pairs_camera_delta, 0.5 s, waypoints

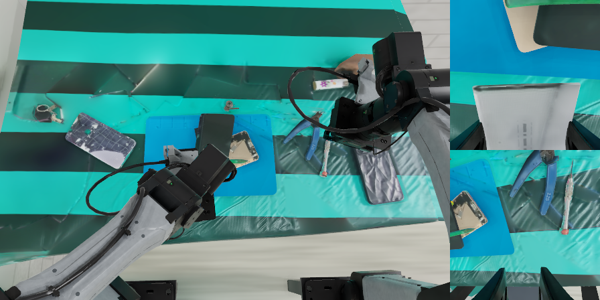R 199 -27 685, -27 17 95, 94 26 23, 25. L -74 106 750, -3 13 99, 99 -9 5, 58. Camera 814, 0 -31 -95

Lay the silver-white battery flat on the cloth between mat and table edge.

R: position x=+0 y=+0 z=+0 rotation rx=-0.4 ry=+0.6 rz=-0.5 grip=+1 | L: position x=-32 y=+32 z=+15 rotation rx=-9.4 ry=+2.3 rz=+2.8 grip=-41
